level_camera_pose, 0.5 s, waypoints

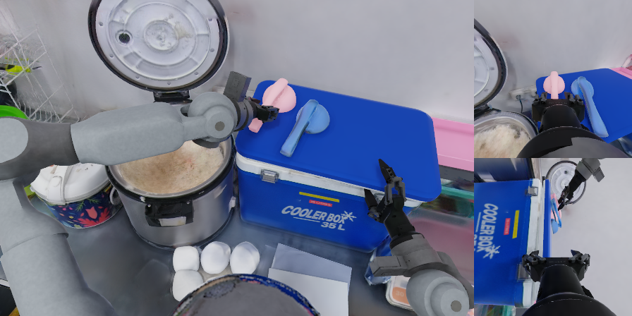R 335 622 475, -15 0 99, 0 -100 0, 102. L 95 591 679, 47 51 72, 84 0 -54, 58. Camera 1027, 1 77 64, 100 -2 0
R584656369485500599500400500102 L524648420547551572584500446058

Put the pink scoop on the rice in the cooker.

L525650423546552572584499446027
